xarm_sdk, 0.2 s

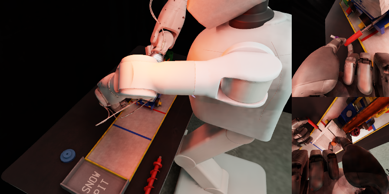R 361 -50 134, 35 2 -94, -8 -100 -4, 14, tips -49 -82 194, -46 -104 195, -28 -77 96, -8 -81 90, 9 -89 81. L 485 -4 58, -22 -92 -31, 3 31 -95, 11, tips -48 83 191, -48 103 192, -29 79 95, -10 81 92, 9 87 82. Camera 94 682 765, 27 -68 -68, -93 -36 0
right.set_servo_cartesian([360.7, -50.4, 134.2, -177.3, -20.2, -5.3])
right.set_gripper_position(125)
right.move_thumb(-48.6, -81.7, 193.7)
right.move_index(-46.5, -103.7, 194.7)
right.move_middle(-28.0, -76.6, 96.3)
right.move_ring(-8.0, -81.2, 89.5)
right.move_little(9.5, -88.5, 80.6)
left.set_servo_cartesian([485.4, -3.5, 57.7, -108.1, -2.3, 167.2])
left.set_gripper_position(98)
left.move_thumb(-48.0, 83.2, 191.1)
left.move_index(-48.1, 103.4, 191.9)
left.move_middle(-28.7, 78.6, 95.2)
left.move_ring(-9.9, 81.1, 91.5)
left.move_little(8.7, 87.4, 81.7)

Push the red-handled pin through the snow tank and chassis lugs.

right.set_gripper_position(0)
right.move_thumb(-48.8, -81.4, 193.9)
right.move_index(-46.3, -103.4, 194.5)
right.move_middle(-28.1, -76.6, 96.3)
left.set_servo_cartesian([482.3, -3.6, 56.6, -105.3, -2.8, 166.6])
left.set_gripper_position(0)
left.move_thumb(-48.1, 83.1, 191.1)
left.move_ring(-9.8, 81.0, 91.6)
left.move_little(8.6, 87.5, 81.6)
